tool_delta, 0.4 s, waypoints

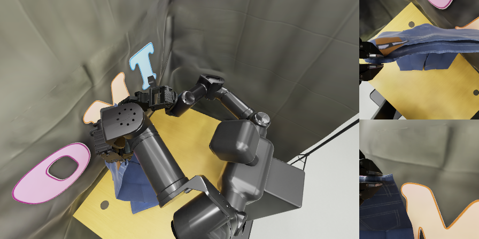R -265 608 498, -97 24 -7, 24 97 9, 10. L -200 606 252, -3 99 15, 96 -2 29, 9. Camera 1309, 0 82 57, 100 0 0

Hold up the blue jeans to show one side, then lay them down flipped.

R457583581500476496490 L465493602480502473491
